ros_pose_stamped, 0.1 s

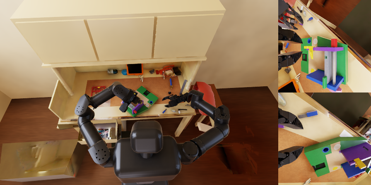R 506 -218 51, 25 58 -78, 78 36 52, 48. L 468 15 180, 34 -35 -87, 72 69 1, 21. Camera -165 36 1249, 55 -2 -83, -5 -100 -1
right_pose: {position: {x: 0.5061, y: -0.2184, z: 0.0508}, orientation: {x: -0.460, y: -0.823, z: -0.332, w: 0.032}}
right_gripper: {position: 0.0480}
left_pose: {position: {x: 0.4680, y: 0.0147, z: 0.1801}, orientation: {x: 0.381, y: 0.889, z: -0.097, w: 0.234}}
left_gripper: {position: 0.0211}

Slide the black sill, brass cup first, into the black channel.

right_pose: {position: {x: 0.5156, y: -0.2445, z: 0.0537}, orientation: {x: -0.453, y: -0.860, z: -0.235, w: 0.002}}
right_gripper: {position: 0.0483}
left_pose: {position: {x: 0.4682, y: 0.0145, z: 0.1800}, orientation: {x: 0.381, y: 0.889, z: -0.097, w: 0.234}}
left_gripper: {position: 0.0223}
